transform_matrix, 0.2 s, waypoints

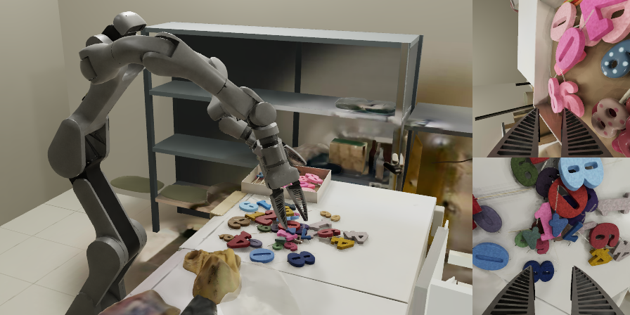R 685 -231 93, 39 -15 -91, 70 69 18, 60. L 574 307 58, 86 14 -50, -49 -8 -87, 37. Camera 1018 -1670 832, -32 88 -34, 94 34 0
right matrix: -0.598 0.702 0.386 0.685 0.710 0.688 -0.150 -0.231 -0.371 0.185 -0.910 0.093; gripper: 0.060
left matrix: 0.166 -0.489 0.856 0.574 -0.986 -0.082 0.144 0.307 0.000 -0.868 -0.496 0.058; gripper: 0.037

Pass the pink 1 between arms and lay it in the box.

right matrix: -0.694 0.608 0.384 0.683 0.592 0.786 -0.174 -0.218 -0.408 0.107 -0.907 0.092
left matrix: 0.166 -0.489 0.856 0.574 -0.986 -0.082 0.144 0.307 0.000 -0.868 -0.496 0.059; gripper: 0.038
